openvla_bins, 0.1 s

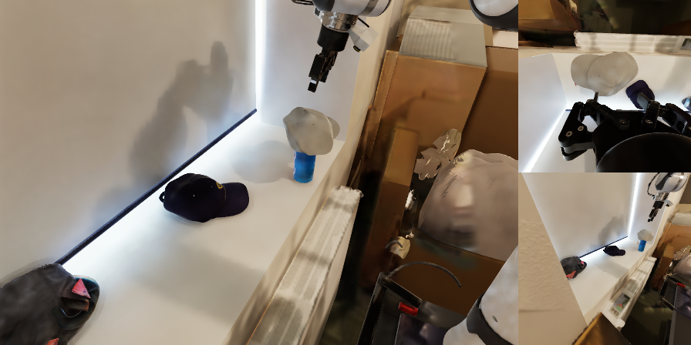R 165 -246 945, -19 76 63, -46 50 -74, 88. Camera 670, 0 -82 -57

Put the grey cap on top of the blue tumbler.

128 128 128 128 128 128 254
